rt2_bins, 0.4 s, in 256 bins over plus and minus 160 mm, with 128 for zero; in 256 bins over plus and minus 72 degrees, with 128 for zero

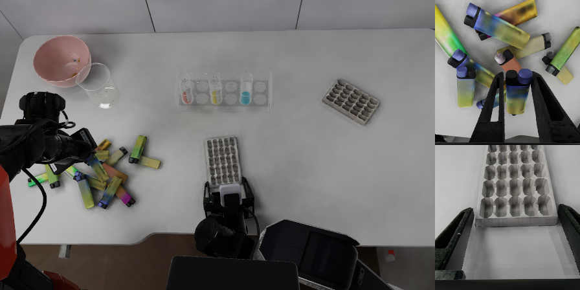R 277 9 15, 92 14 -36, 14 -99 -1, 77. L 318 319 85, 29 -14 -95, 50 -82 27, 22. Camera 8 -15 868, 40 5 -92, 3 -100 -4

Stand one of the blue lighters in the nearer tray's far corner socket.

0 128 128 128 128 128 128 78 133 94 140 126 112 104 255
